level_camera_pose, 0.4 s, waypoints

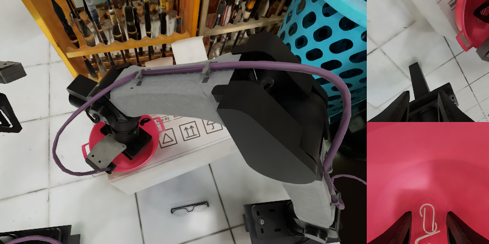R -110 522 167, -9 99 -11, -80 -1 60, 33. L -305 364 158, 24 97 -9, 92 -26 -28, 27. Camera 539, 6 90 43, 100 -6 0
R472631292491599489420499560033 L424591290524597491592474472027

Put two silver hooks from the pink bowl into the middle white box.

R472631292491599489420500560027 L424591290524597491592474472028
